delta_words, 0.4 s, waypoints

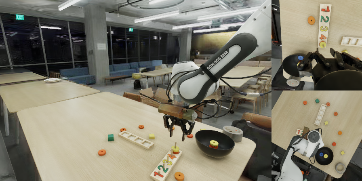R 186 393 624, -2 100 1, -83 -2 56, 52. Camera 485, 0 26 97, 100 2 0

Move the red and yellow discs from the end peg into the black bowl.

R left 5 down 65 near 1 tipnear 1 cw 2 tipright 1 open 1
